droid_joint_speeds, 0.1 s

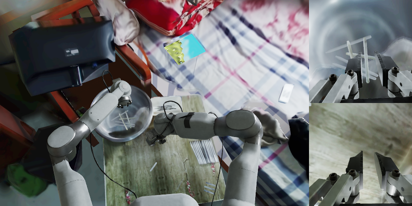R joints 27 69 -93 89 24 -29 -43, 455 -24 84, 10 7 -99, 85 51 13, 19. L joints -16 -68 66 -57 -150 33 -62, 654 155 128, 16 5 -99, 27 -96 0, 18. Camera 75 16 1336, 44 -3 -90, -6 -100 0

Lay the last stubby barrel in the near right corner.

[0.04, 0.12, -0.10, 0.22, -0.08, 0.01, -0.10, 0.81, 0.00, 0.00, 0.00, 0.00, 0.00, 0.00, 0.00, 0.81]
